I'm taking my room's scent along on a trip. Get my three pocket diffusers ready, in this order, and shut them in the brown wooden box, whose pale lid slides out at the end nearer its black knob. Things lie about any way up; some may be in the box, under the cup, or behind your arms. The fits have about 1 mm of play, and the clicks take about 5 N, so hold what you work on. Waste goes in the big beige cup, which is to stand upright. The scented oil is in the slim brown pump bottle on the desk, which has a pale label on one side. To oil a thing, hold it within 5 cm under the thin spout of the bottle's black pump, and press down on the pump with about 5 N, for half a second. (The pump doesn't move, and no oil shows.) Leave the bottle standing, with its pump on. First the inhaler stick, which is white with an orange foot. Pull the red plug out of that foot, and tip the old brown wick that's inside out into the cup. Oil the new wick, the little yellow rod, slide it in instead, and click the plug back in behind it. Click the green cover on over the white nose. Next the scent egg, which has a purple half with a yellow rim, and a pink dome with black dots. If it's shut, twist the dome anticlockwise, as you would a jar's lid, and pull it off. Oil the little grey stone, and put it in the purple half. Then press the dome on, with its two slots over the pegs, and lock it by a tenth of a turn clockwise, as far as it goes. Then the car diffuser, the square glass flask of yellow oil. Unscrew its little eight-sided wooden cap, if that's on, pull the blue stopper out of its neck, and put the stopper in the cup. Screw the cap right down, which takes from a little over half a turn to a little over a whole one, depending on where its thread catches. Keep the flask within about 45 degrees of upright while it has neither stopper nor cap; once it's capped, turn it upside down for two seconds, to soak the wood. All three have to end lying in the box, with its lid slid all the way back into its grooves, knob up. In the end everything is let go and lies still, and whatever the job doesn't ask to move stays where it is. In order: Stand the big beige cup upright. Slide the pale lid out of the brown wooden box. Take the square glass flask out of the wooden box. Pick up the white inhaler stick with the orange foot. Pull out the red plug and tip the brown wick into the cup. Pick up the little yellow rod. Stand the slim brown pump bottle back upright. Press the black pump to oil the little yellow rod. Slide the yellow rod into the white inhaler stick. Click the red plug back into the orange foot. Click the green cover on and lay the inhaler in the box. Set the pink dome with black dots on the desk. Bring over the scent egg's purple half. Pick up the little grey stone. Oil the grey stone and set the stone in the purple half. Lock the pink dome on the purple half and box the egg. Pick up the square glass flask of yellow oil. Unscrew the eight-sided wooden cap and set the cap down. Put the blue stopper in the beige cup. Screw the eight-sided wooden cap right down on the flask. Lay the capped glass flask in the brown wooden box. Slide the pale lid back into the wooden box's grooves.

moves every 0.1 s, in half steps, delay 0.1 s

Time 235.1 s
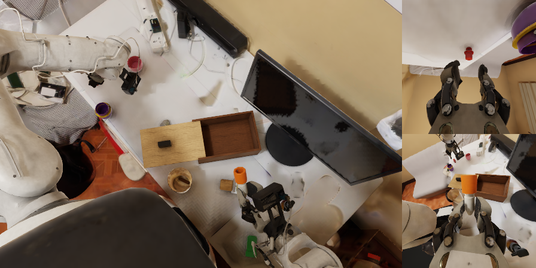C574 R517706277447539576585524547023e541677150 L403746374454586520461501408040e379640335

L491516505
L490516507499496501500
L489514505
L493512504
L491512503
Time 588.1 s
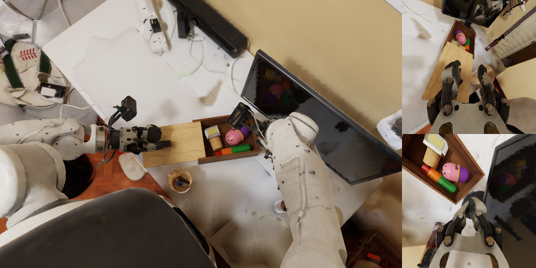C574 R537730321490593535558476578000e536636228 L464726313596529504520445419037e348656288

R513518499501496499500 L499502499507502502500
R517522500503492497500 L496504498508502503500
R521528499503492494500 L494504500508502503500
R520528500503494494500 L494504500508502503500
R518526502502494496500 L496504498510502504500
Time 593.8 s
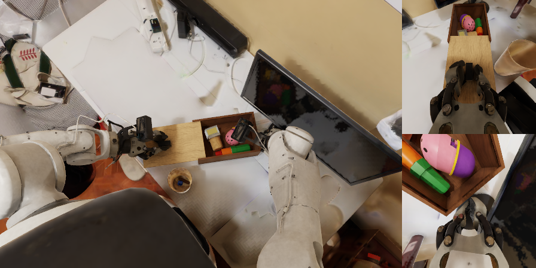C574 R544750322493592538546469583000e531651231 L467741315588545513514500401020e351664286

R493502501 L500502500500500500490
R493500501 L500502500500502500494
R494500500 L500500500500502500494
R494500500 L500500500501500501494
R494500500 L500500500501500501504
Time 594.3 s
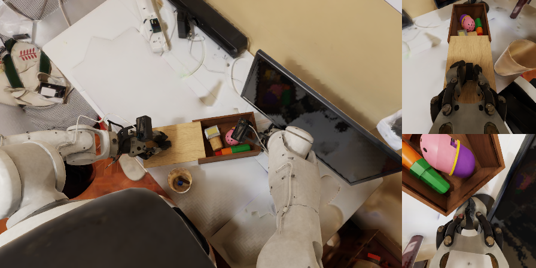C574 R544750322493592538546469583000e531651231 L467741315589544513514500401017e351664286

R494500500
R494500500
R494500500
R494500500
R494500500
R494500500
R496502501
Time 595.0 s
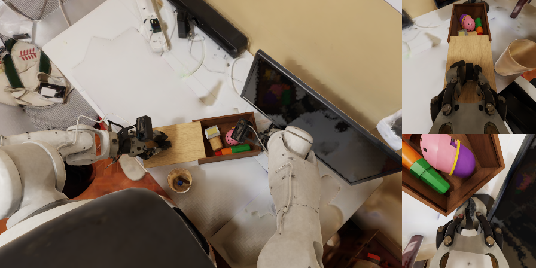C574 R544750322493592538545469583000e531651231 L467741315589545513514501401017e351664286

R496502501
R496502501
R496500501
R494500500
R496500501
R496500501
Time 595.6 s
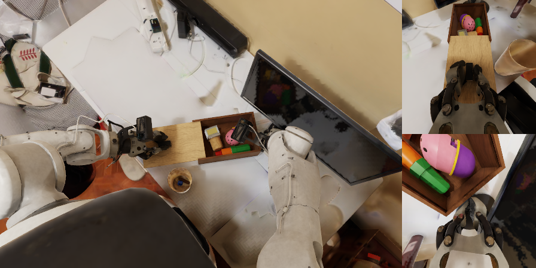C574 R544750322493592538546469583000e531651231 L467741315588545513514501401017e351663286

R496500501 L500500500499500501500
R496500501 L501498499498500504500
R494500500 L501494499498500507500
R494502500 L503490500498502507500
R497500500 L507492502
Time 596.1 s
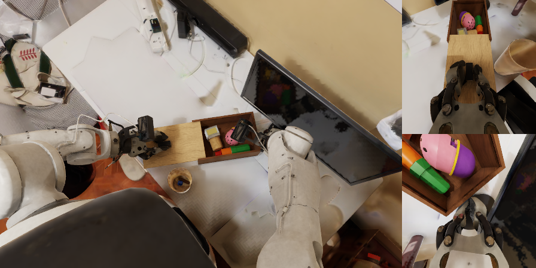C574 R543750322493592538545469584000e531651231 L467741315587548513514500401017e351663286

L511494503
L523494503
L532494505
L527492505
R492502500 L530492505
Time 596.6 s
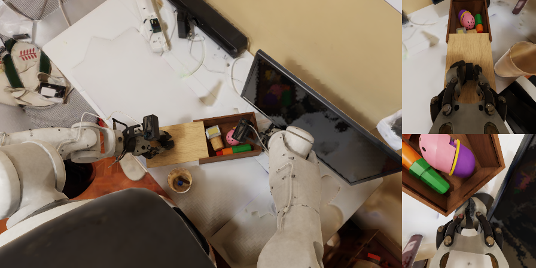C574 R545750322494592538546469583000e531651231 L469741315586550512513500401018e352665288

R484502501 L534492506
R480504500 L541490508
R473506501497496506500 L541490508
R467508501497496506500 L537490506
R465508501498496507500 L535490505
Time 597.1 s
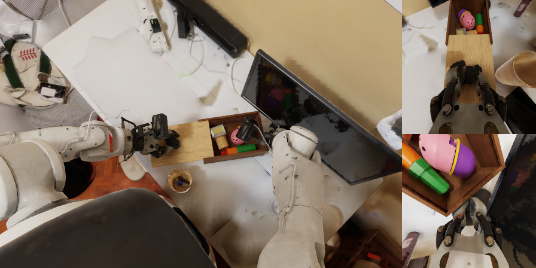C574 R548749322496592538546467583000e531651231 L475741316585551512513500401018e355669289

R460510499498494507500 L538490508
R460510499498494507500 L541490508
R466508499498496507500 L537492506
R469508499500496506500 L535494505
R473506501 L527496505
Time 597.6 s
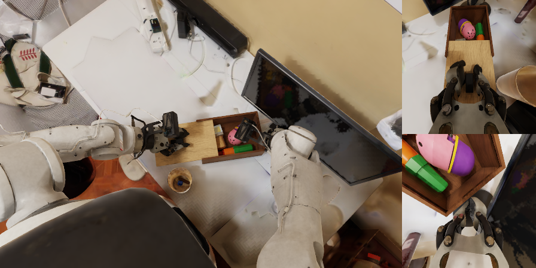C574 R546749322495592538545468583000e531651231 L484740317586550512513500401018e359675291

R482504501 L524498505
R490502501 L527498505
R490500501 L531498506
R493500501 L532500505
R493500501 L532500505
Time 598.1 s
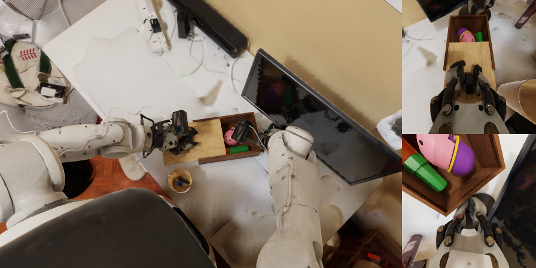C574 R544750322493592538545469584000e531651231 L490740318586549512513500401018e363679292

R496500501 L524500505
R496500501 L524500505
L527500505
L530500505
L530500505e526522495
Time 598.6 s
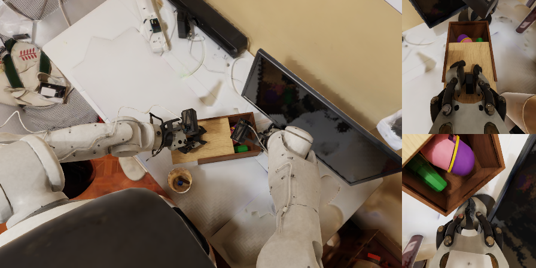C574 R543750322493592538545469584000e531651231 L497740318586549512513500401017e368684293

L527500505e523522495
L524500505
L521500505
L520500503
L518500505
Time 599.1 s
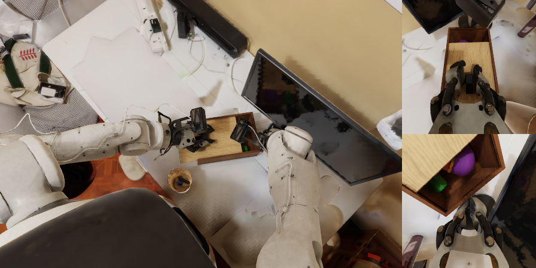C574 R543750322493592538545469584000e531651231 L503740319586549512514500401017e373688292

L517500503
L514500503
L514502503
L513502502
L511502503
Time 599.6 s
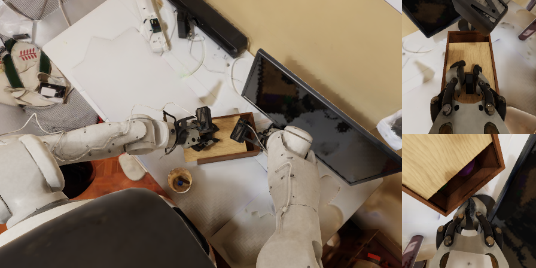C574 R543750322492592538545469584000e530651231 L506740320586549512513500401017e376690293

L507500502
L507500502
L507502502
L510502502
L511500503
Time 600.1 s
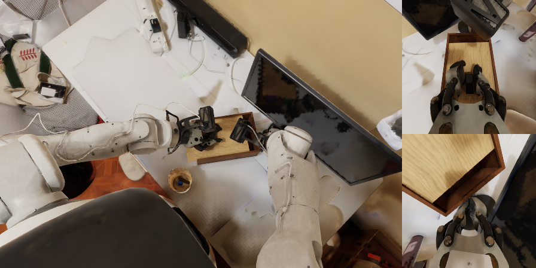C574 R543750322492592538545469584000e530651231 L508740320586549512513500401017e378691293

L508500503
L507502502
L510502502
L510500502
L510500502
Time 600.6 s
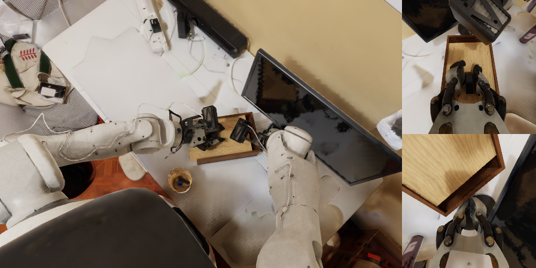C574 R543750322492592538545469584000e530651231 L510740320586549512513500401017e380692294

L507502502
L504502502
hold
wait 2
R499500499 L503500500
R496500498 L504500502
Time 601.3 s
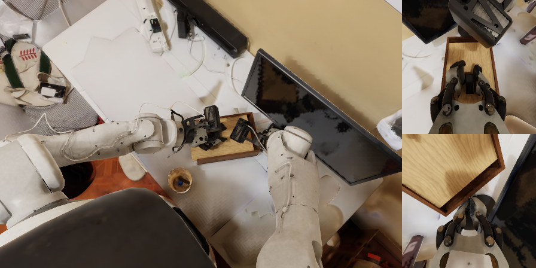C574 R543750322493592538545469584000e531651231 L512740321587549512513500401017e381693294

hold
hold
hold
hold
R494500500 L503500500
R494500500 L506500500
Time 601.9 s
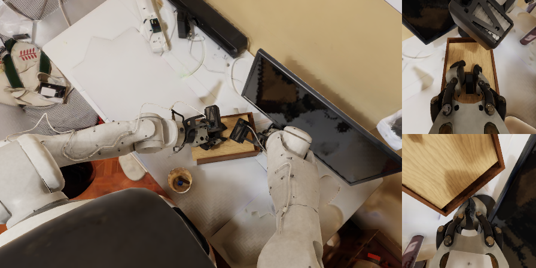C574 R542750322493592538545469584000e531651231 L512740321586549512513500401017e382693294

R494500500 L508500500
R496500501 L510502502
R497500500 L510500502
L506500500
L506502500
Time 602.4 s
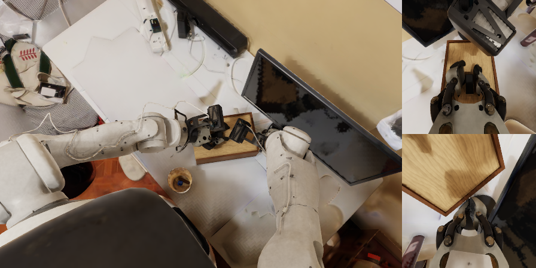C574 R542750322493592538545469584000e531651231 L514740321586549512513500401017e383694294

L508502500
L511500500
R497502500 L508500500
R493502501 L504500502
R492502500
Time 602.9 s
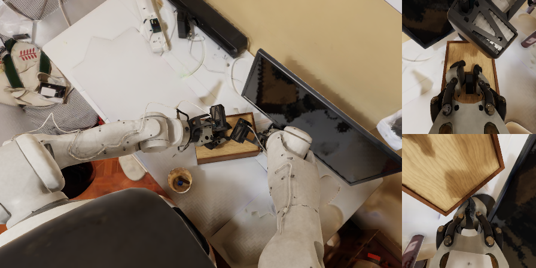C574 R543750322494592538545469584000e531650231 L516740321586549512513500401017e385694294

R490502501
R490502501
R490502501
R490502501
R490502501
R490502501
R490502501
R490502501
R490502501
R490502501
R490502501
R493502501499500501490 L500500500500498500490
R496502501
R499498501 L497500500
R501492501 L496500498
R501482501 L496500498500500500520
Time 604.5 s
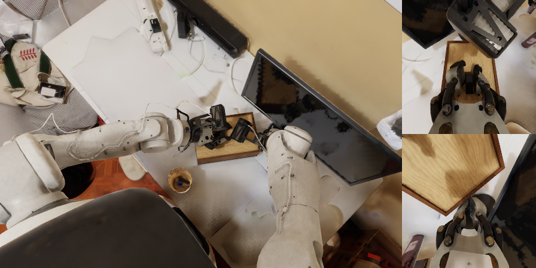C574 R543750321493593537545470584000e531650231 L516740321586549512514500401017e385694294

R503472503 L496500498500500500520
R506468503 L497500500500500500516
R514472500
R516476499 L489496500
R514478500 L480492500
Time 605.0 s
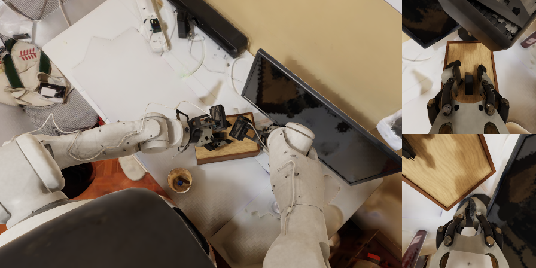C574 R541744322491592537545470584000e533646230 L515739321586549512514500401036e384694294

R514478500 L477490499
R516478499 L480486500
R516480499 L483486500
R514482500 L484488498
R514486500 L489490500
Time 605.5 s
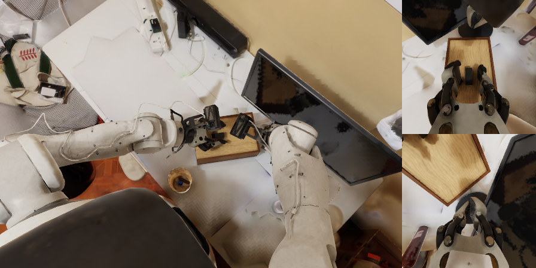C574 R542740322491592537545470584000e534643229 L511738320586549512514500401036e380692294

R514492500 L489490500
R514496500 L489490500
R513498499 L489490500
R513498499 L490490501
R514498500 L490490501
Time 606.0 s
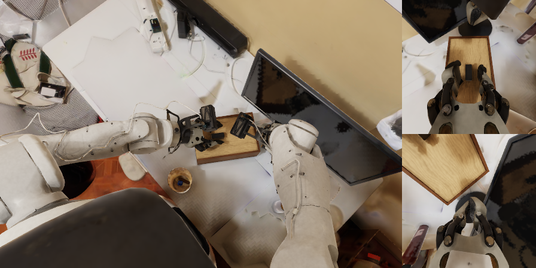C574 R542739322491592537545470584000e534642229 L508736320586549512514500401036e378691293

R514496500 L490492501
R514496500 L490492501
R514498500 L492490500
R514498500 L492488500
R514498500 L492488500
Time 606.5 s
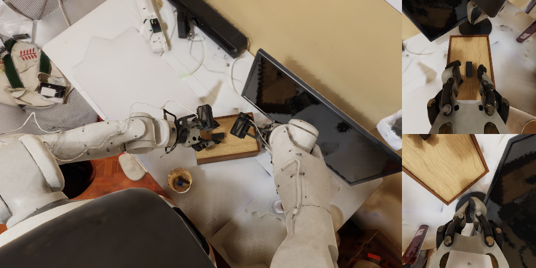C574 R542739322491592537545470584000e534642229 L506736320586550512514500401036e376689293

R514498500 L490490501
R514498500 L492490500
R511498500 L494492500
R508500500 L497492500
R504500499 L499494501
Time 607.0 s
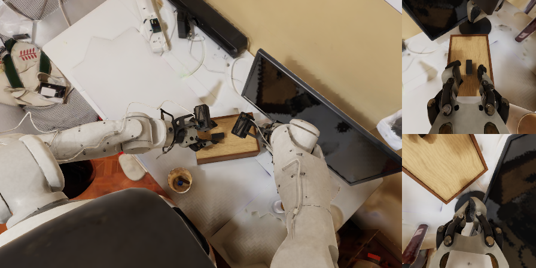C574 R543738322492592537545470584000e534642229 L504735319586550512514500401036e374688293

L499494501
L499494501
L500494500
L501494501
L501494501
L501494501
L500494500
L500494500
L501494501
L500496503
L499496501
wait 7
R497492491500500500540 L491494503500500500524
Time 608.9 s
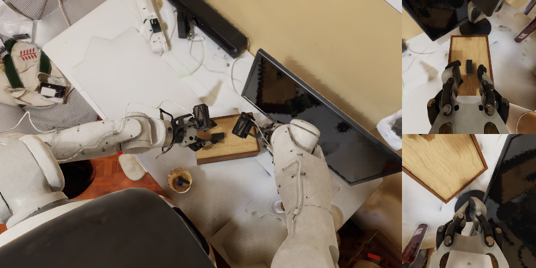C574 R543738322492592537545470584000e535641229 L504734320586549512514500401036e373688293

R493482484500500500540 L481488507500500500524
R492476483501500501540 L477484508500500500516
R492476483501498501531 L476484507
R491478481500498500519 L474484505
R491476481500500500509 L474486505
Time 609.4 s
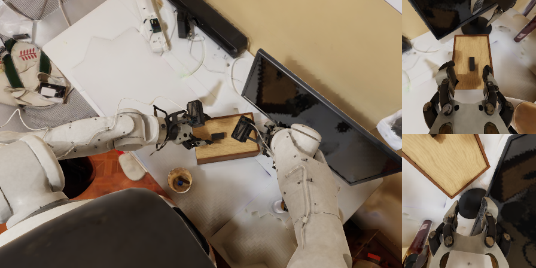C574 R542735318493592538545470584054e539636225 L500730321586549512514500401060e369684293

R489476483 L476486507
R492476483 L476486507
R492478483 L477486505
R492478483 L476486504
R491478481 L476486507
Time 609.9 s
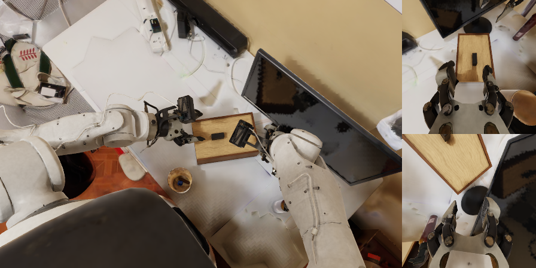C574 R540729313493592537545470584059e542629221 L494727323586549512514500401060e364679293

R489476483 L474486508
R489476483 L476484507
R491476481 L474484505
R492478483 L477486505
R492478483 L476488507
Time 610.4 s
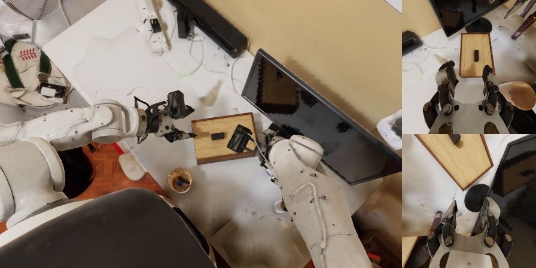C574 R538724308493592537545470584059e544624216 L488723325586549512514500401060e359674292

R489478483 L476486507
R491476481 L473486506
R491476481 L474486505
R492476483 L474486505
R490478484e499472487 L476486507
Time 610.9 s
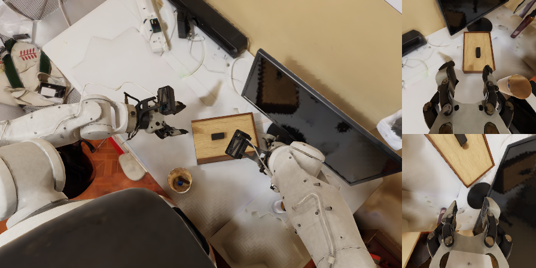C574 R536719303493592537545470584059e546619212 L482719326586549512514500401060e355669291

R495486491e497480494 L486492505
R499496496 L496498501
R497500500
hold
hold
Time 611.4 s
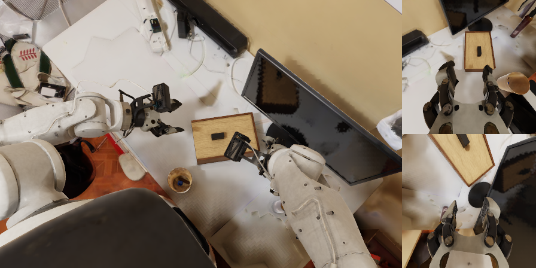C574 R536717301493592538545469584059e546615210 L479717327586549513514500401060e353667290

hold
hold
hold
hold
hold
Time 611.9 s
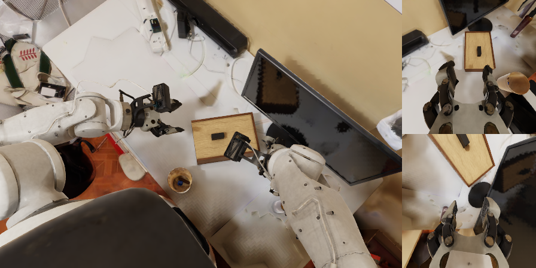C574 R535717301493592538545470584059e546615211 L479717327586549512514500401060e353667290

hold
hold
hold
hold
hold
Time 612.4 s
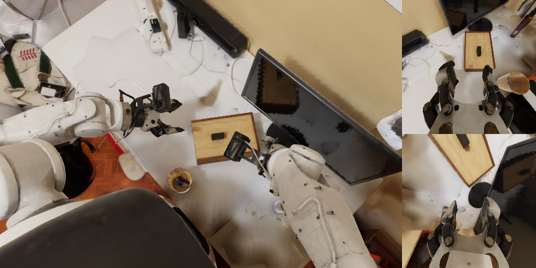C574 R535717301492592538545470584059e546615211 L479717327586549512514500401060e353667290

done
